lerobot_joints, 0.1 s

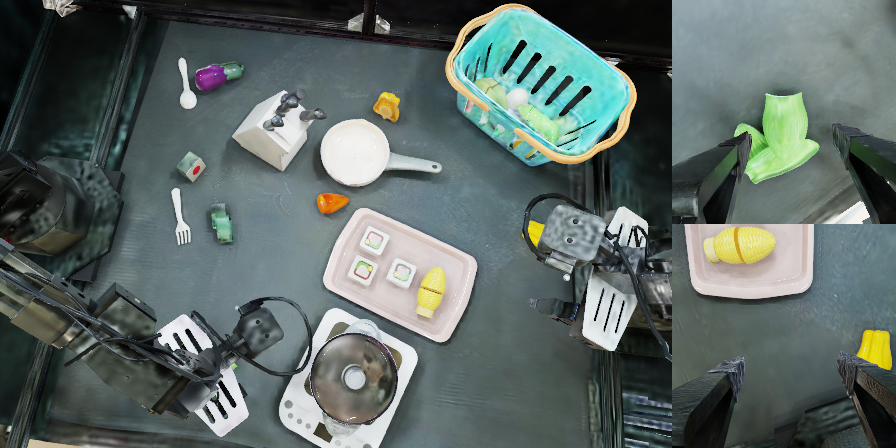R joints 20 -41 51 -14 63 44, -29 -262 152, 11 34 -94, 95 -32 -1, 62. L joints -32 13 22 1 54 -77, -200 162 33, -1 0 -100, -73 -69 1, 54. Camera -139 -1 699, 26 2 -96, 12 -99 1
{"right_j1.pos": 19.9, "right_j2.pos": -41.0, "right_j3.pos": 51.1, "right_j4.pos": -14.0, "right_j5.pos": 63.1, "right_j6.pos": 44.2, "right_grip.pos": 99, "left_j1.pos": -32.1, "left_j2.pos": 13.3, "left_j3.pos": 21.7, "left_j4.pos": 0.5, "left_j5.pos": 53.5, "left_j6.pos": -76.9, "left_grip.pos": 87}

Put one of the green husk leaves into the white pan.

{"right_j1.pos": 19.9, "right_j2.pos": -41.0, "right_j3.pos": 51.1, "right_j4.pos": -14.0, "right_j5.pos": 63.1, "right_j6.pos": 44.2, "right_grip.pos": 99, "left_j1.pos": -31.3, "left_j2.pos": 14.6, "left_j3.pos": 23.9, "left_j4.pos": 0.6, "left_j5.pos": 50.1, "left_j6.pos": -78.9, "left_grip.pos": 88}
